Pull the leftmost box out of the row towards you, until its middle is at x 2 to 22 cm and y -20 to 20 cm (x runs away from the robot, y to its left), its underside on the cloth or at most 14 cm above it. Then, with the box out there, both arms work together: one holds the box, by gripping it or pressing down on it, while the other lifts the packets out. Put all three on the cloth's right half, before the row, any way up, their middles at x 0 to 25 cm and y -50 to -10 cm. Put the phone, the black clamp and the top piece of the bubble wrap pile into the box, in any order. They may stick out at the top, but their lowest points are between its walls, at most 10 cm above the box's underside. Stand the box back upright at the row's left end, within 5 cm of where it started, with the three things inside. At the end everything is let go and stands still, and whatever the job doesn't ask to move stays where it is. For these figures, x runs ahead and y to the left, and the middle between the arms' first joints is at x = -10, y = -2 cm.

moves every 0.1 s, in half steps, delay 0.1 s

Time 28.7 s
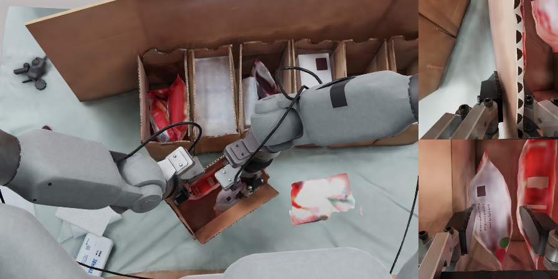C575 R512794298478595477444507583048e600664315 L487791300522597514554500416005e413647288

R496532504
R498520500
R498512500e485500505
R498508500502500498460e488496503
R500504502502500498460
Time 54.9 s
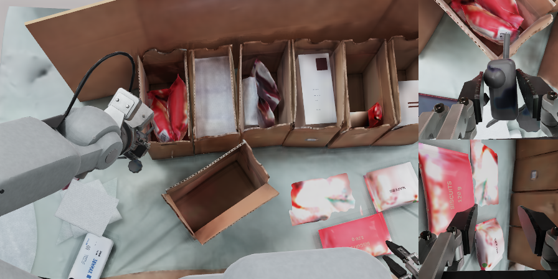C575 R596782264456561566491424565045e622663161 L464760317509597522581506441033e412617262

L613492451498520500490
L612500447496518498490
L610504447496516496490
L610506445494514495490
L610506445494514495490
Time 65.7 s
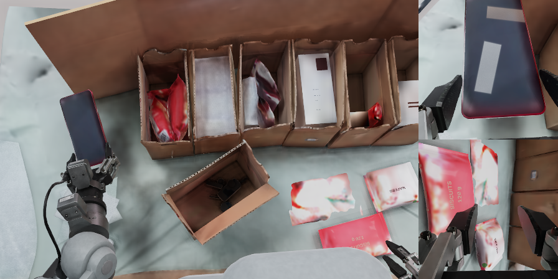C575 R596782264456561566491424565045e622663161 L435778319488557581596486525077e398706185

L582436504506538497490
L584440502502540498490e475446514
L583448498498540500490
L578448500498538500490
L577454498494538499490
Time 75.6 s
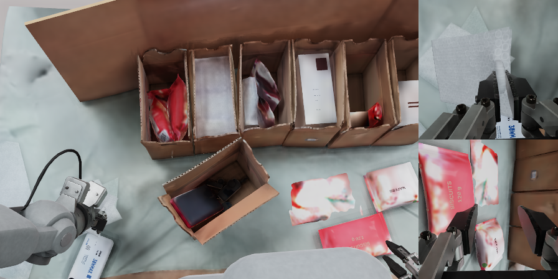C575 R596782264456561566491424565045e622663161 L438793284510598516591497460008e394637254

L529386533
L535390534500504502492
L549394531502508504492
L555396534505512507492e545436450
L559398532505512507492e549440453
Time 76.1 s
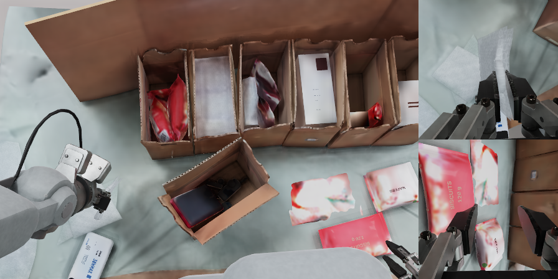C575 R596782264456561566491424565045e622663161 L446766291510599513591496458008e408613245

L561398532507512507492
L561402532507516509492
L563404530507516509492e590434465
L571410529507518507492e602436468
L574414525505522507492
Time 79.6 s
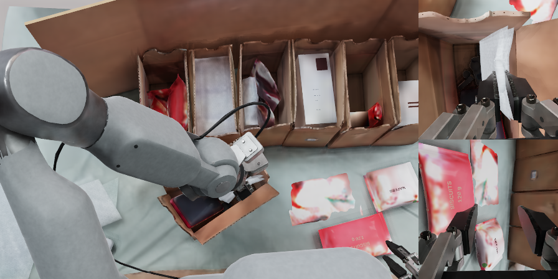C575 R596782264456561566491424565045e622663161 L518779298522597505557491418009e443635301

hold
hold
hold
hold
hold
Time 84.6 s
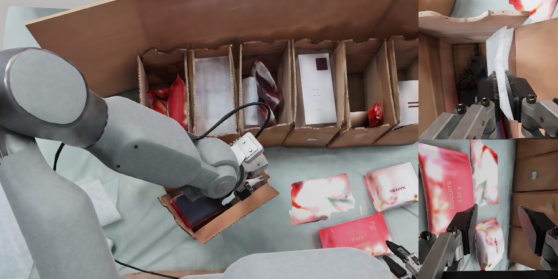C575 R596782264456561566491424565045e622663161 L518779297522597504557491418009e443635301

L500500500500500500515
L500500500500500500505
hold
hold
hold
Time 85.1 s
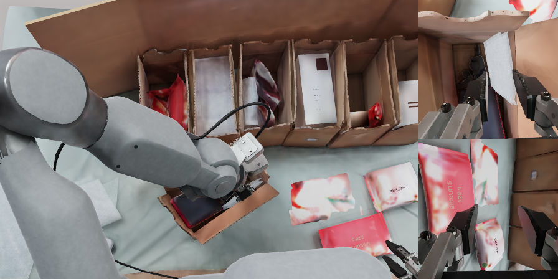C575 R596782264456561566491424565045e622663161 L518779297522597504557491418026e442635300

L482478496502500500500
L467454493504500498500
L440430494506500499514e409454429
L422420492506500497514e387448402
L407450503504500496510
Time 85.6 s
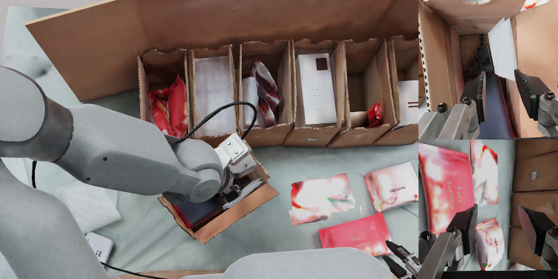C575 R596782264456561566491424565045e622663161 L510769296523597507556492418033e431629291

L392484513
L398502518502498500500
L414506518
L436506514500498498500
L454504514
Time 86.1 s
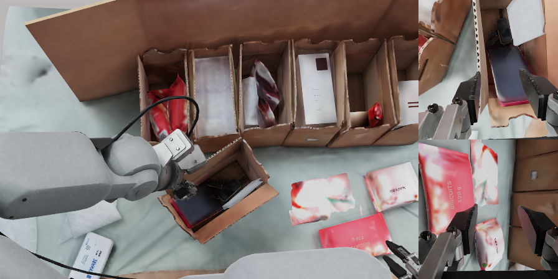C575 R596782264456561566491424565045e622663161 L488766298525596508555493417040e411625272

L475502510e507482491
L491500507e516482502
L495498506
L497498506
L497498506
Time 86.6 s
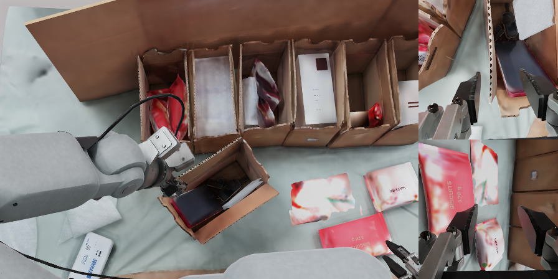C575 R596782264456561566491424565045e622663161 L484766299526596508555492417040e410624269

L497500506
hold
hold
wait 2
L502516498
L504532498502500502500
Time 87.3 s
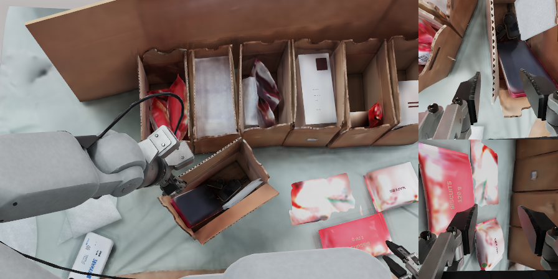C575 R596782264456561566491424565045e622663161 L484767300525596509556493417040e410625270

L508554497504502502500
L513570495504502502500
L513576491504500502500
L513572491504500502500
L513558491
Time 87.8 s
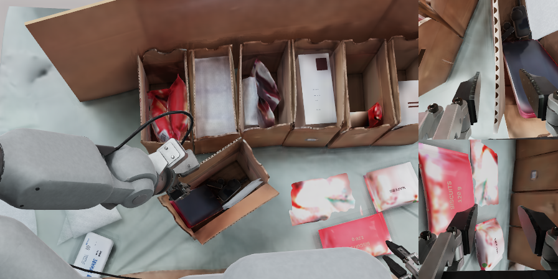C575 R596782264456561566491424565045e622663161 L485781300523596514556498417040e414634282

L511548493500502502500
L508532499
L506522499e499530512
L504512500502500500460e494520503
L502506500502500500460
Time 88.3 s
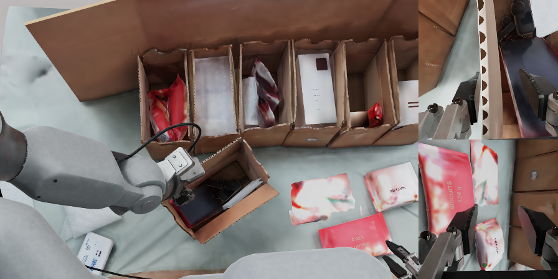C575 R596782264456561566491424565045e622663161 L487790299521597514555500417034e416643290

L504500498500500500472
L504500496500500498492
L504500496
L504500496
L504500496
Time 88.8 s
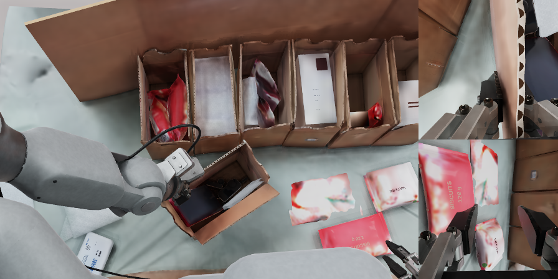C575 R596782264456561566491424565045e622663161 L487791300521597515556500417005e416645290

L504500496
L504500496
L502500496
hold
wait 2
L500476498
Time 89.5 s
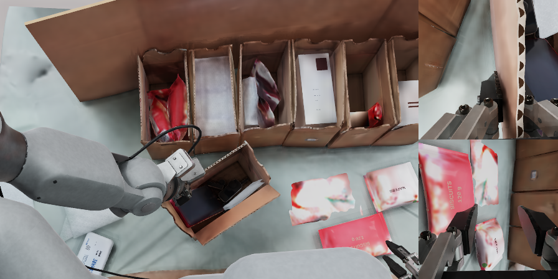C575 R596782264456561566491424565045e622663161 L487791299522596515555500417005e415644289

L500450500
L492428501502506500495
L482420502504510500495
L451442485504514502495
L428466475504518502495e444464400
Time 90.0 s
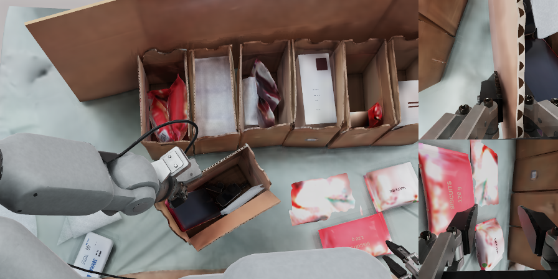C575 R596782264456561566491424565045e622663161 L485778296523597512550499413005e411634278

L407486467500498502495e433484389
L402490472502478500495
L398494476502468500495
L398496474500464500495
L396498478502460502495
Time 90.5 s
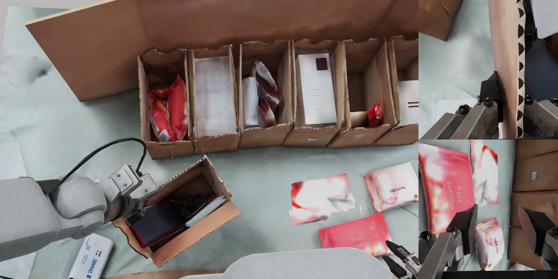C575 R596782264456561566491424565045e622663161 L463775287522597514558499419005e399628252

L396498478502460502495e501468414
L396498476502460502495e511464429
L392498477502460502495
L389498481502458504495
L389498485502458504495
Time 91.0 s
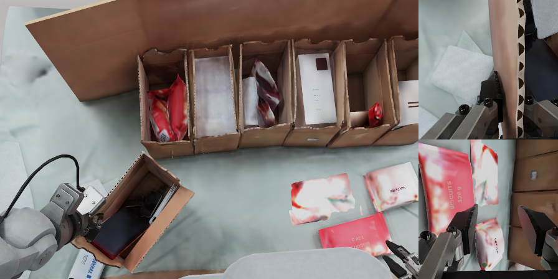C575 R596782264456561566491424565045e622663161 L439775280516596521582499443005e399620235

L405498505502458502495
L417498522500458502495
L445496553502460502495
L461498572502460504495
L486494599504464502495
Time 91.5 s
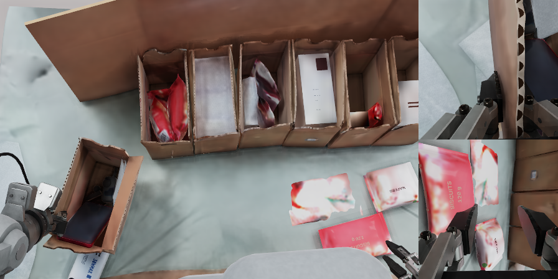C575 R596782264456561566491424565045e622663161 L421775282506597523598499478005e399620231

L499494610504468502495
L510494618506470501495
L512496618506470501495e445608511
L512504602504478500495e456604520
L511508590504486500495
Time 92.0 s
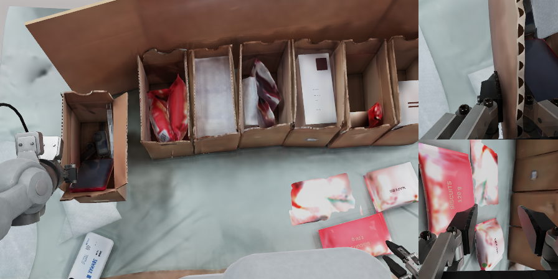C575 R596782264456561566491424565045e622663161 L423776306498597525600500508005e389638233

L505520569502494500496
L504530559
L500546536
L498556524
L495548510
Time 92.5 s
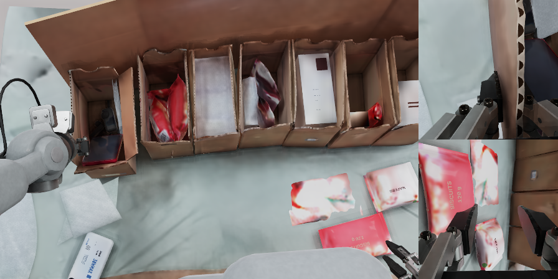C575 R596782264456561566491424565045e622663161 L426784320498597526599499512005e387648246

L493534507
L493518509
L493510509
L493502509
L491498509
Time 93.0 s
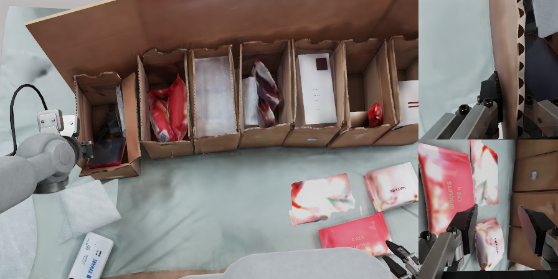C575 R596782264456561566491424565045e622663161 L426791320498597525599499512005e388651252

L491498509
L491498509
L491498509
L491498509
L491496509
L491496509
L491498509502498502528
L491498509502498502528
L491498505502500502521
L494498501500500502506
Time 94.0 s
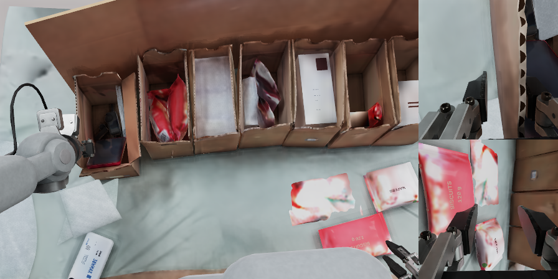C575 R596782264456561566491424565045e622663161 L426791320498597526599499512029e388651253

hold
hold
hold
L498480500
L498460496
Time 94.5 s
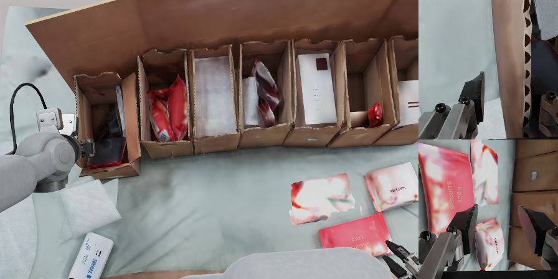C575 R596782264456561566491424565045e622663161 L425790320497597525599500512032e388650251

L503436492500500496500
L503420488
L501412490505500494500
L503410490505500494500e493486409
L493418471511498491500
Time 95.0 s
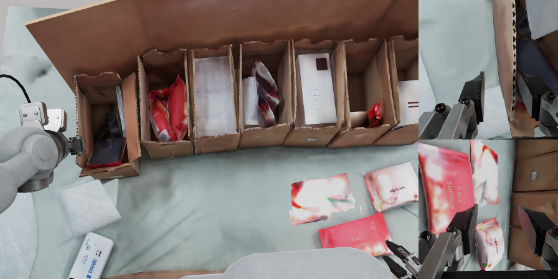C575 R596782264456561566491424565045e622663161 L424773318499597525599498512032e386646234

L482424456519496490500
L478442440517494488500e562372418
L472452439515494491500e569384432
L479472452508496497500
L489484467506498497500
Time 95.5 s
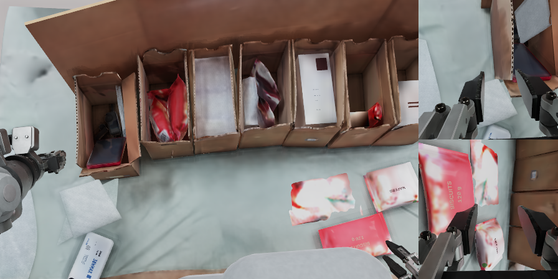C575 R596782264456561566491424565045e622663161 L420757308506592539598488514032e395626215

L498494484
L497500492
L502500498
L502500498
hold
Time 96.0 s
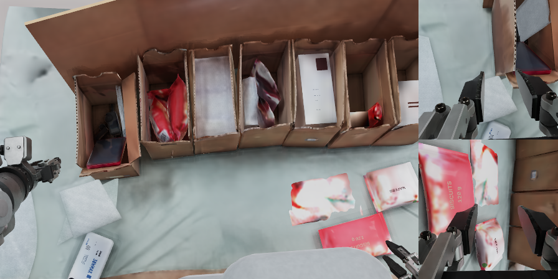C575 R596782264456561566491424565045e622663161 L418756305507591541598486514032e399622211

hold
hold
hold
hold
hold
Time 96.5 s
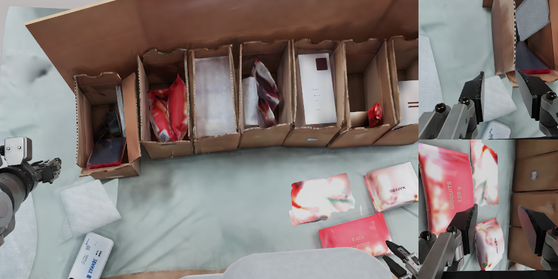C575 R596782264456561566491424565045e622663161 L419756305507591541598486514032e399622211

hold
hold
hold
hold
hold
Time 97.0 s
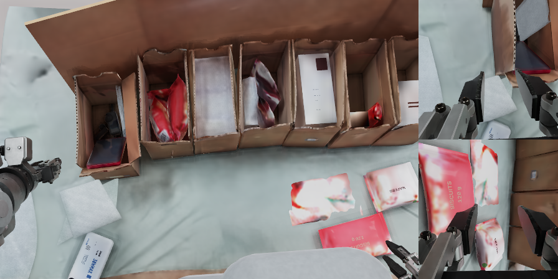C575 R596782264456561566491424565045e622663161 L419756305507591541598486514032e399622211

done
